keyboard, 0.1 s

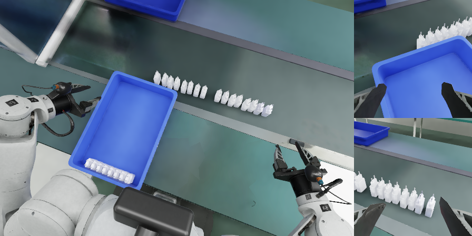R 363 657 91, -4 41 91, 100 -5 6, 65. L -308 680 290, 50 66 56, 74 1 -68, 65. Camera 934, 0 96 27, 100 0 0

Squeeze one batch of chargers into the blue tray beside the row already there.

R> a15 f4 w25 k3 l1 x1 L> d13 f10 w11 k1 j2 x1
